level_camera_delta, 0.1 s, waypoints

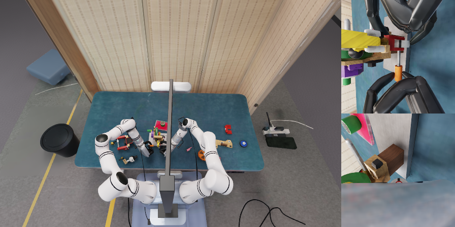R -70 1225 505, -55 59 59, -6 68 -73, 33, tips -25 95 122, -43 122 147, -35 73 84, -48 74 69, -61 80 56. L -134 1228 508, 18 70 70, 2 70 -71, 13, tips 24 94 109, 52 111 135, 44 73 82, 57 75 69, 70 80 55. Camera 1303, 1 84 54, 100 -1 0

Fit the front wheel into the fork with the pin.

R500500500501500500467t500499501i500499500 L505499500501501501487t500500500i500500500
